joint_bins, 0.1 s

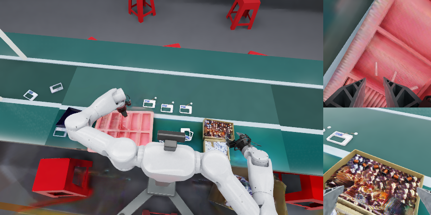R joints 6 49 -32 -119 50 8 33, 254 -410 179, 75 28 -59, 36 -93 1, 82. L joints 13 -21 11 -93 -30 54 -48, 370 348 73, 0 1 -100, -80 -59 0, 19. Camera -152 30 1266, 46 3 -89, 10 -99 2

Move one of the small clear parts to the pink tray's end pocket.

128 128 128 128 128 128 128 253 133 125 128 132 125 125 134 55
